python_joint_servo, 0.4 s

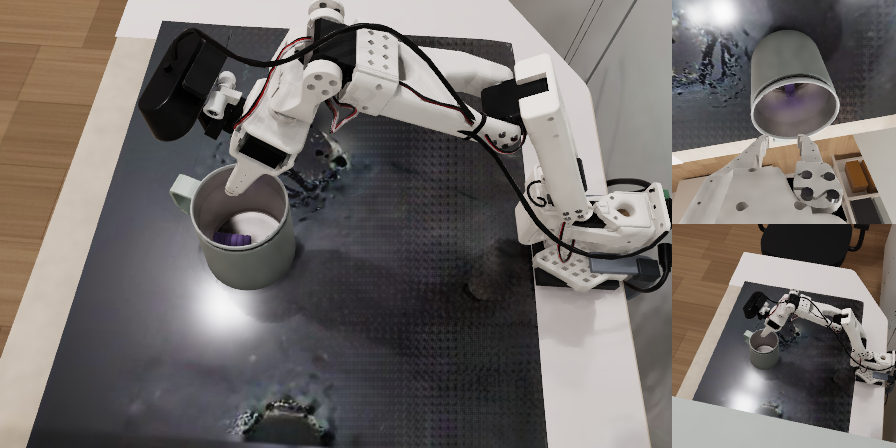R joints -2 28 -50 83 80, 306 14 128, 47 1 -89, 17 98 10, 25. Camera 210 260 526, 3 -45 -89, -100 -6 0
arm.servo_j([-0.028, 0.491, -0.869, 1.455, 1.396])
arm.gripper.move(0.025)

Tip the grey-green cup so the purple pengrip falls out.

arm.servo_j([0.024, 0.496, -0.873, 1.477, 1.299])
arm.gripper.move(0.030)
